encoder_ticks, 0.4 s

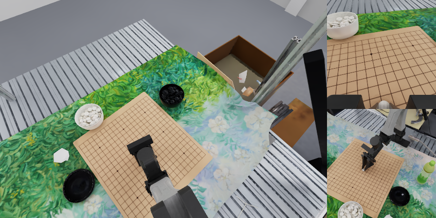R joints -9 100 29 41 0 0, 388 -64 25, 86 -15 -50, -17 -99 0, 18. Camera 150 -2 805, 39 -30 -87, -61 -79 0
1943,3185,2383,2512,2052,2048,18

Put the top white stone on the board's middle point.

1944,3194,2381,2512,2052,2048,16
